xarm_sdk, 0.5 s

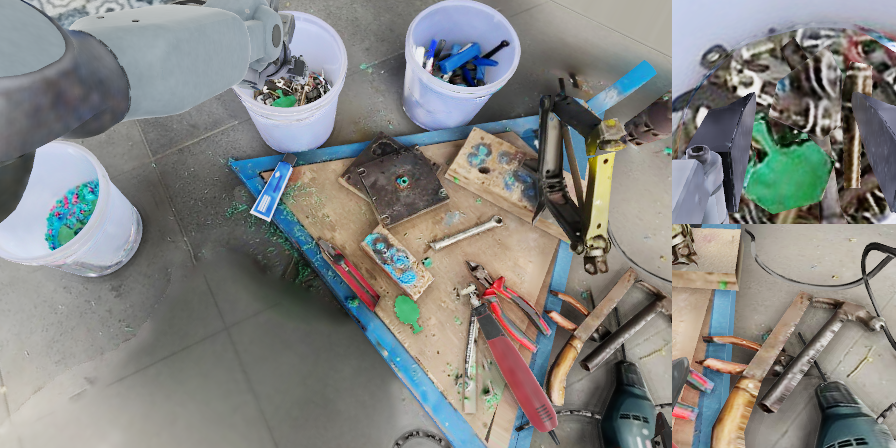R 433 -205 214, 82 15 -55, 18 -98 0, 101. L 650 541 79, 44 18 -88, 39 -92 1, 43. Camera 257 171 752, 27 19 -94, 55 -84 -1
right.set_servo_cartesian([433.5, -204.9, 214.2, 179.8, -56.8, 10.4])
right.set_gripper_position(850)
left.set_servo_cartesian([650.4, 541.4, 78.8, 179.4, -28.3, 23.5])
left.set_gripper_position(364)

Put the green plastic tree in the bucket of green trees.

left.set_servo_cartesian([648.7, 544.0, 76.2, 179.6, -28.2, 23.9])
left.set_gripper_position(399)
